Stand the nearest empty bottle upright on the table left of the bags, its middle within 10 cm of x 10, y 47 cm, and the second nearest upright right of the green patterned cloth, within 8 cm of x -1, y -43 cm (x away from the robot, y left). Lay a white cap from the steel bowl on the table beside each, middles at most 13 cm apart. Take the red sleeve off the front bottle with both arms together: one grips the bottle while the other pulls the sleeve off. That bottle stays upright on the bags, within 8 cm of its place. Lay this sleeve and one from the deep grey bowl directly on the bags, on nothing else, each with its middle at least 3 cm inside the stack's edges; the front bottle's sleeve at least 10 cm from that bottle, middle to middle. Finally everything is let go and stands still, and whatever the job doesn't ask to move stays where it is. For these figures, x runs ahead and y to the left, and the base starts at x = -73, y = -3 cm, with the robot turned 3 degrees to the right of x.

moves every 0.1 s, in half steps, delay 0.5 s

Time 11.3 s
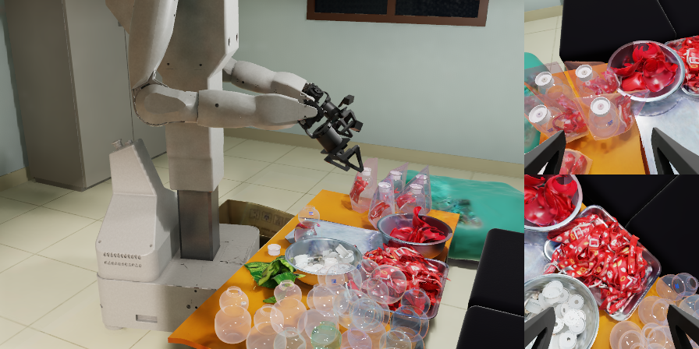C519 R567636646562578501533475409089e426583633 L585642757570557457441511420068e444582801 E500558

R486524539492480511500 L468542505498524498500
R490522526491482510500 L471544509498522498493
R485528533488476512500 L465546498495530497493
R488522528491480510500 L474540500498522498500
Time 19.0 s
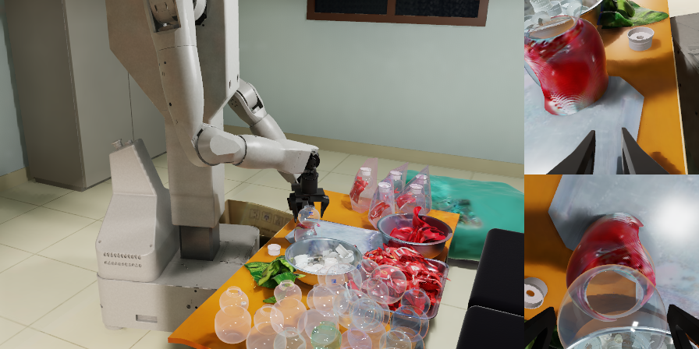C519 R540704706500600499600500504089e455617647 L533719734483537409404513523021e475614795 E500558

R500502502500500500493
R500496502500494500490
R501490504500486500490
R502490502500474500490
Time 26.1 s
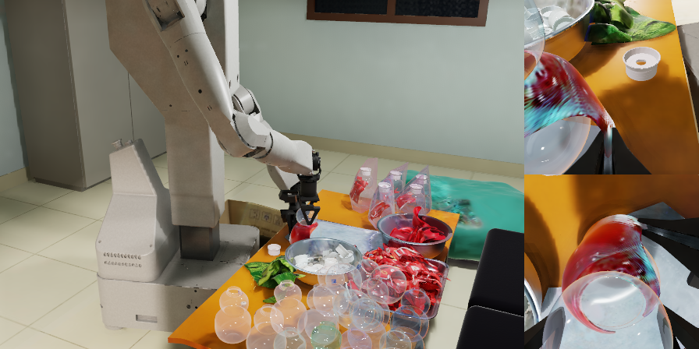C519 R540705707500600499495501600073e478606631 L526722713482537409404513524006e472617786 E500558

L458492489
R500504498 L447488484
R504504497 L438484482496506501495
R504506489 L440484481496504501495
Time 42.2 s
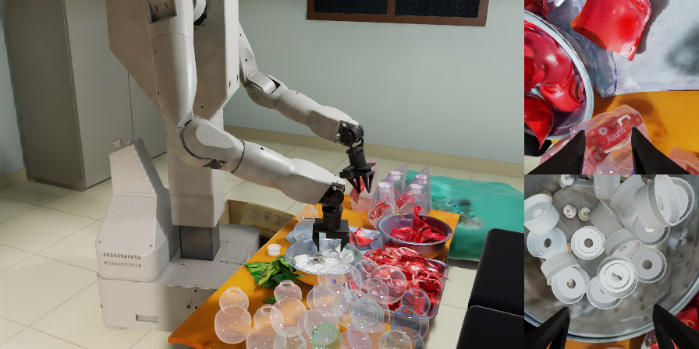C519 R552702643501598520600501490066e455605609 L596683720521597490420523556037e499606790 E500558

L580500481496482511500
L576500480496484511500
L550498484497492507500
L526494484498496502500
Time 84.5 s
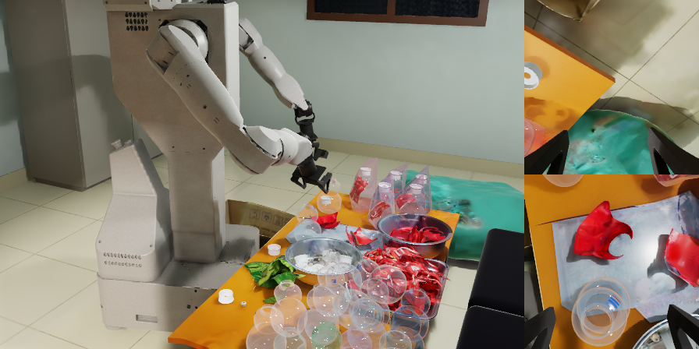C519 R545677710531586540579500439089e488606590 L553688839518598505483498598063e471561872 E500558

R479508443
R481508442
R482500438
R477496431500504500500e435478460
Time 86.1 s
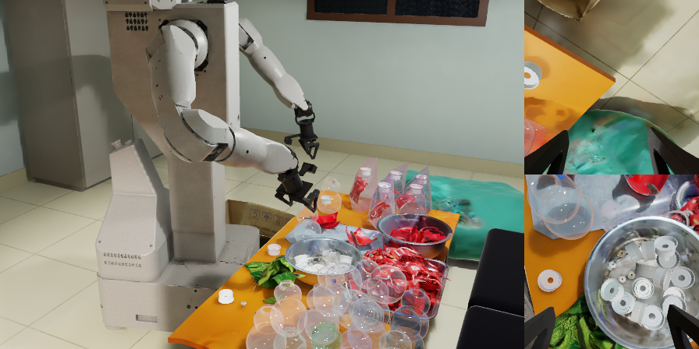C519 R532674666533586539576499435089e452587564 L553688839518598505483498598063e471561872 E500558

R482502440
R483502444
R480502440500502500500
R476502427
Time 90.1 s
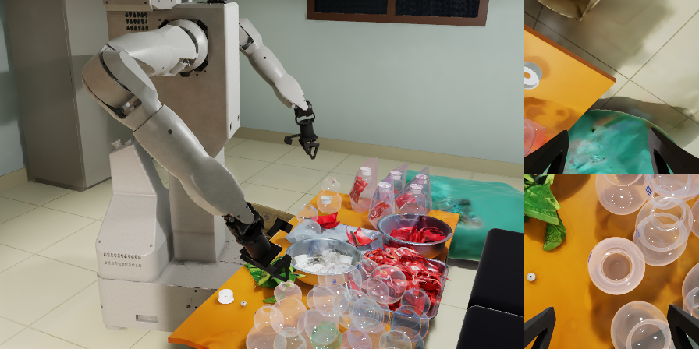C519 R508682573538587532565500424089e414554557 L553688839518598505483498599063e471561872 E500558

hold
hold
hold
hold
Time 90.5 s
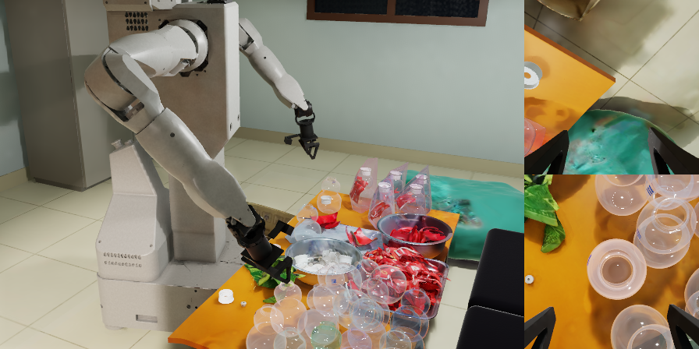C519 R508683573538587532565500424089e415557557 L553688839518598505483498599063e471561872 E500558

hold
R509518505500504500500
R518536509500508500500
R527556518500508500500
R528562524502506500500
R521546519
R517536516500502502500
R518532511
R515532506
R511528506
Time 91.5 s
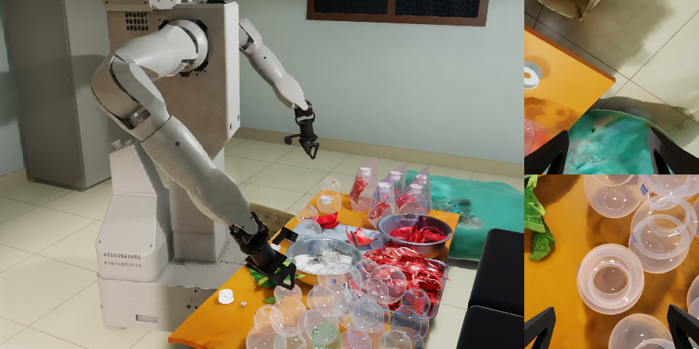C519 R513691575541586530560499420089e419561557 L553688839518598505483498599063e471561872 E500558

R508526511
R506522509
R505518505
R505516503
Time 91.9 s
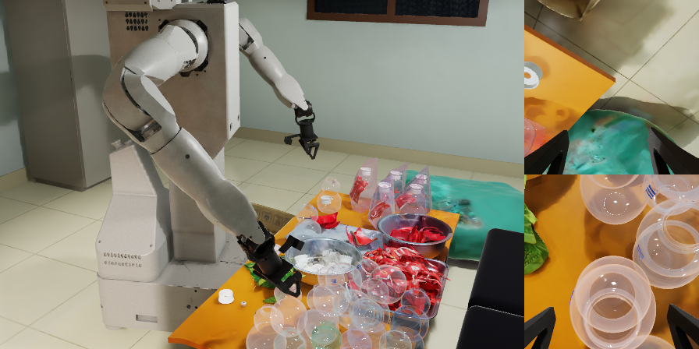C519 R517697577541586530560499420089e423567557 L553688839518598505483498599063e471561872 E500558

R507518503
R507518505
R505512503500502500476
R500506502500502500476
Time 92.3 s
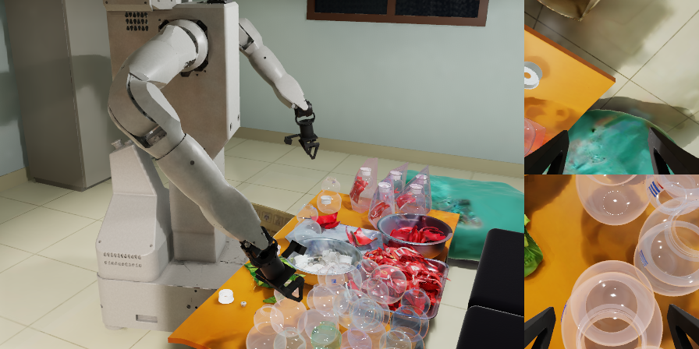C519 R518701579541586530560499420089e426571557 L553688839518598505483498599063e471561872 E500558

R498504500500500500487
R500504500500500500492
R498504500500500502492
R498504500500500502492
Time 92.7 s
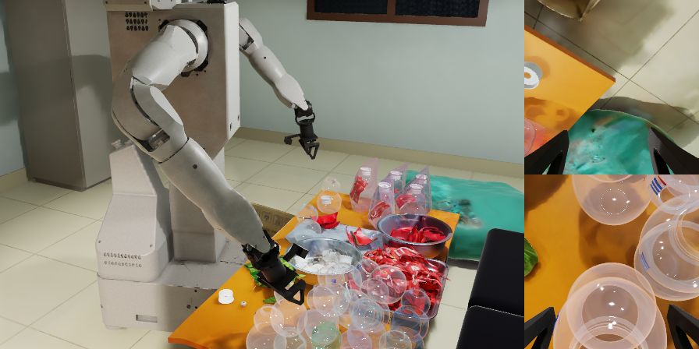C519 R519703580541586530559499419079e427572558 L553688839518598505483498599063e471561872 E500558

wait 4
R492486501
R486470502
R465460510
R447460509
R444466507
R433484513
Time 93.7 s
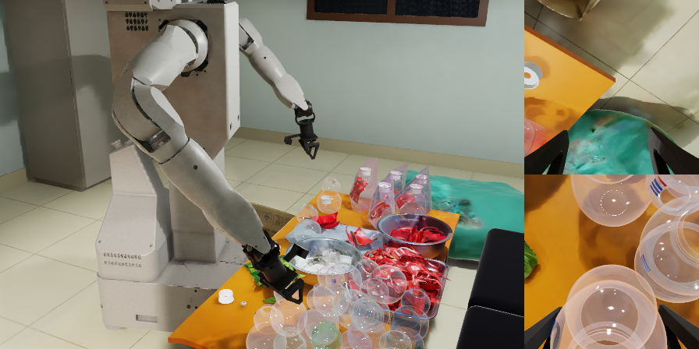C519 R519703580541586530559500419074e426571557 L553688839518598505483498599063e471561872 E500558

R430496515
R427498522
R452500514
R456498513
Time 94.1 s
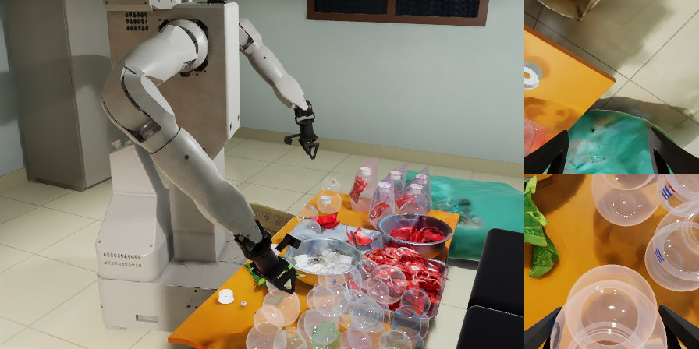C519 R511696583541586530559500419074e421565557 L553688839518598505483498598063e471561872 E500558

R445498513
R432496519
R454500514
R446504515
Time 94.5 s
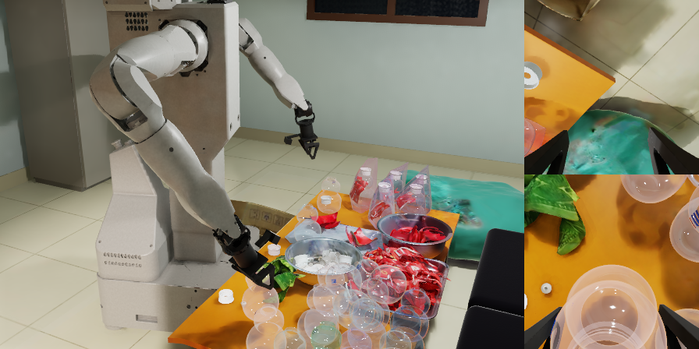C519 R496696587539587530559502419074e415558557 L553688839518598505483498598063e471561872 E500558

R444498517
R435496523e496470501
R440506518e504480499
R430520517e508490499
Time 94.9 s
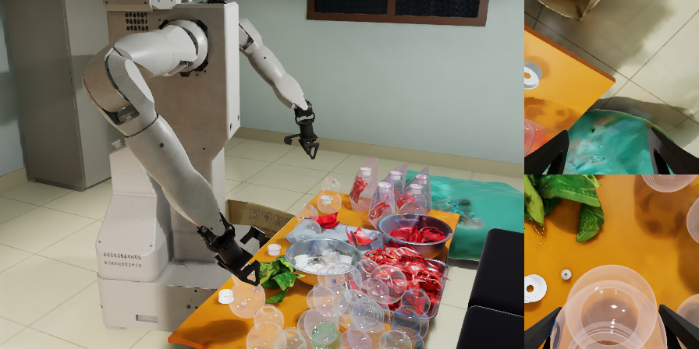C519 R486695589539587530559501419074e412554557 L553688839518598505483498598064e471561872 E500558

R436520518
R442528518
R462530514
R489524508
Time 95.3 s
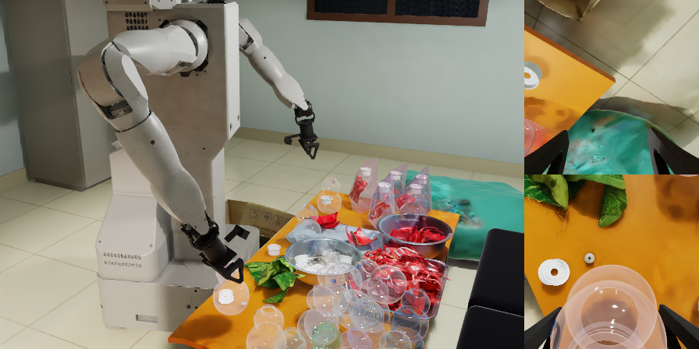C519 R478695592540587530559500419074e410551557 L553688839518598505483498599064e471561872 E500558

R501516506
R503514506
R500516502
R500516502
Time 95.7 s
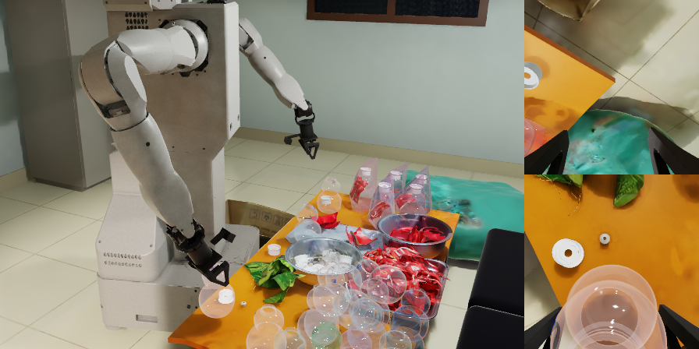C519 R467699593538588529558501419074e410551557 L553688839518598505483498598064e471561872 E500558

R503516504
R499516504
R499512504
R501508504
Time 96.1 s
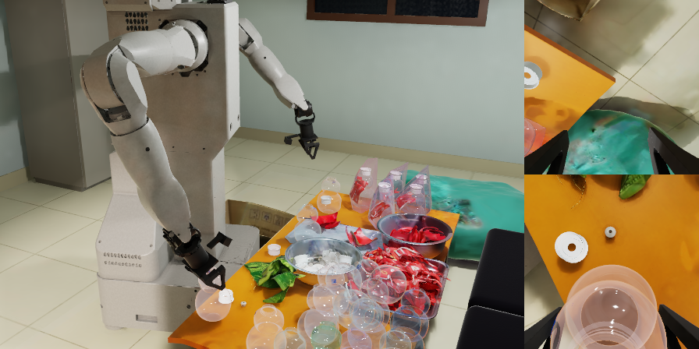C519 R467702593540587529559500419074e411553557 L553688839518598505483498599064e471561872 E500558

R503506506
R503506506
R503506506
R503506506
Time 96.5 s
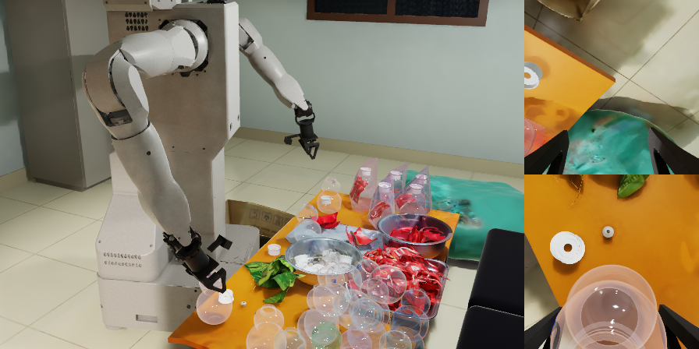C519 R467703593541586530559500419074e411555557 L553688839518598505483498599064e471561872 E500558

R503506506
R503506506
R503506506
R503506506500500498517
R503506506500500498517
R501506506500498500512
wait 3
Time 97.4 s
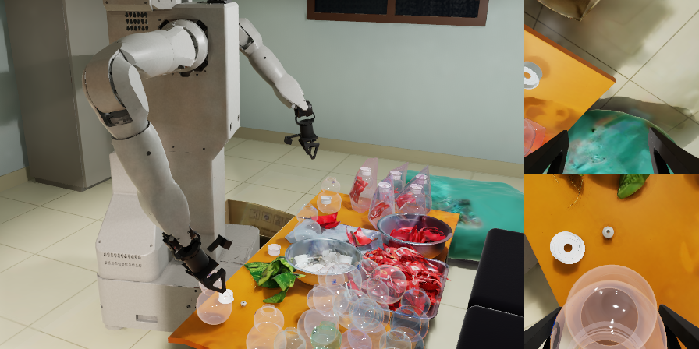C519 R468704593541586529558499419078e411555557 L553688839518598505483498599064e471561872 E500558

hold
hold
hold
R493486495
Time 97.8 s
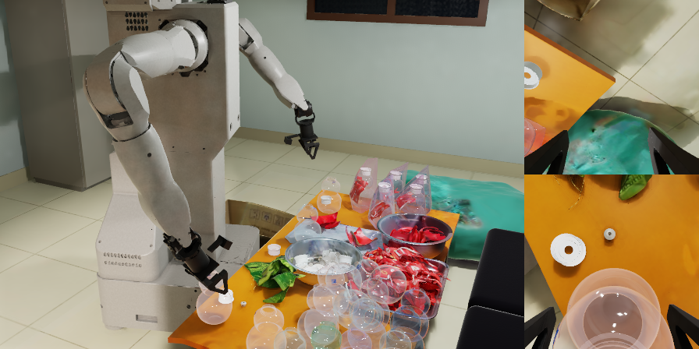C519 R468704595541586530559500419089e411554557 L553688839518598505483498599064e471561872 E500558

R486470490
R472440480
R464418467
R458406464
R455406463e492388515
R465428471e506410511
R467442481e510426511
R475464494e505454507
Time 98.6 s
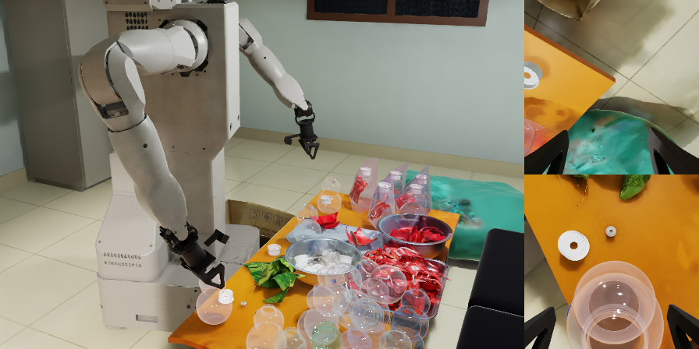C519 R464694592541586530559500419089e409546558 L553688839518598505483498599064e471561872 E500558

R483488497
R495502495
R500504502
hold
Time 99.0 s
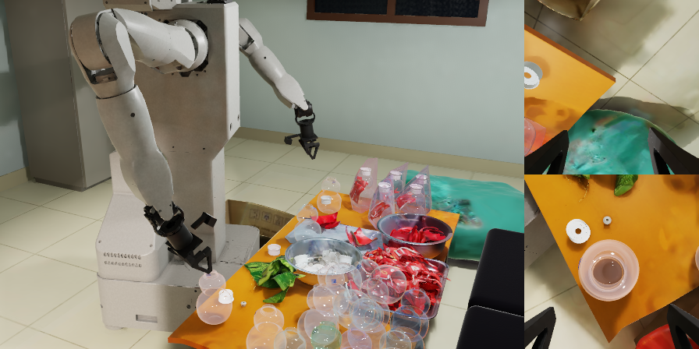C519 R458681587541586529559499420089e406530560 L553688839518598505483498599064e471561872 E500558

hold
hold
hold
hold
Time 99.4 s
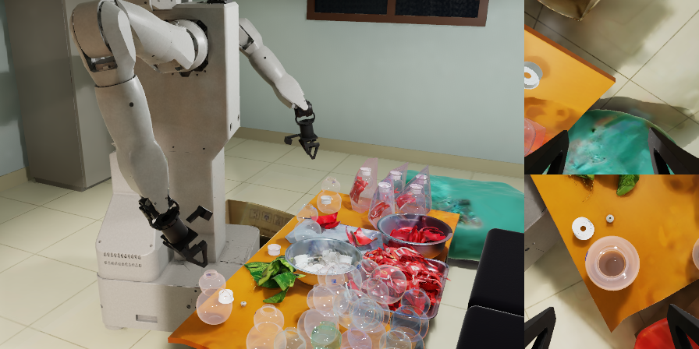C519 R455678586540587529559499420089e407525561 L553688839518598505483498599064e471561872 E500558

hold
hold
hold
hold
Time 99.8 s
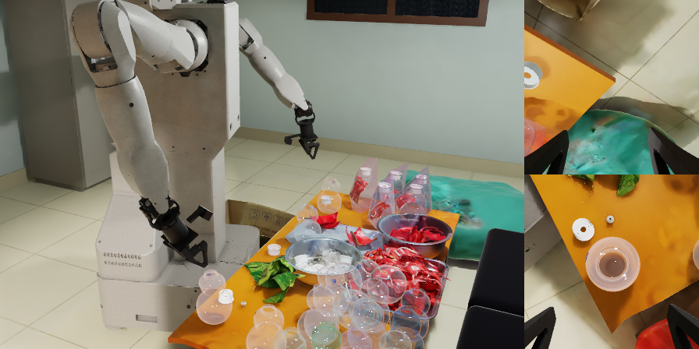C519 R455678586540587529559499419089e407526561 L553688839518598505483498599064e471561872 E500558

hold
hold
hold
hold
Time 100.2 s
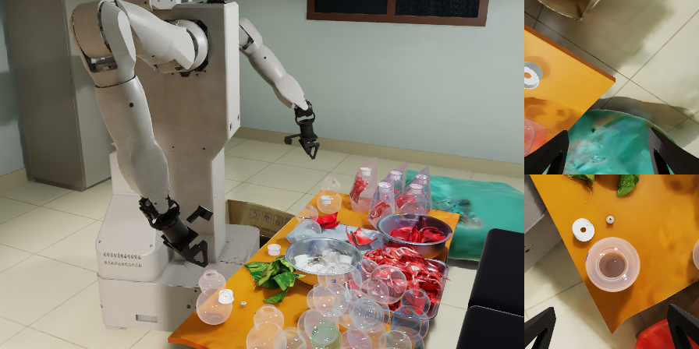C519 R455678586540587529559499419089e407526561 L553688839518598505483498599064e471561872 E500558

done
